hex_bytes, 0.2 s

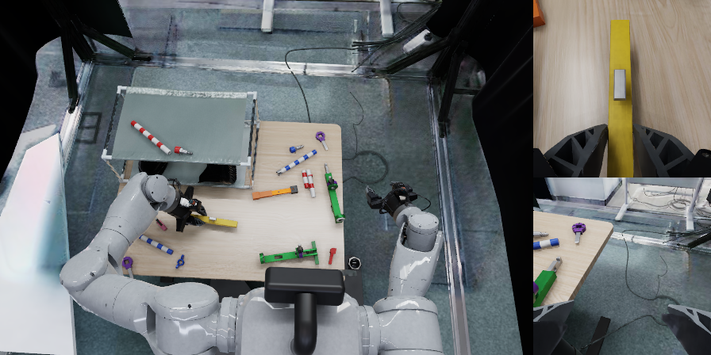R 374 1200 464, -20 59 78, 97 3 22, 79. L -214 1261 377, 49 87 -9, -18 0 -98, 20. Camera 1304, 0 92 38, 100 0 0

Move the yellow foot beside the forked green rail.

80080080080080080000083C7FE83F8317F5791E87
